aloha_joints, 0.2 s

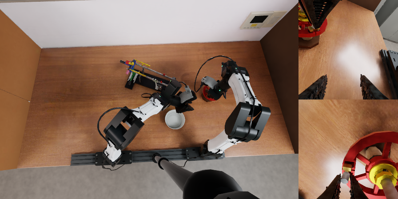R joints -15 105 77 -67 -7 -59, 311 -309 109, -3 14 -99, 69 -71 -12, 10. L joints -46 114 70 2 45 9, 249 -186 136, -16 -87 -48, -94 -3 35, 40. Camera 29 56 949, 31 -2 -95, -5 -100 0
[-0.810, 1.986, 1.215, 0.027, 0.789, 0.165, 0.46, -0.265, 1.828, 1.351, -1.161, -0.127, -1.030, 0.11]

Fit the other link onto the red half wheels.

[-0.810, 1.986, 1.215, 0.027, 0.789, 0.165, 0.46, -0.267, 1.833, 1.346, -1.154, -0.131, -1.033, 0.00]
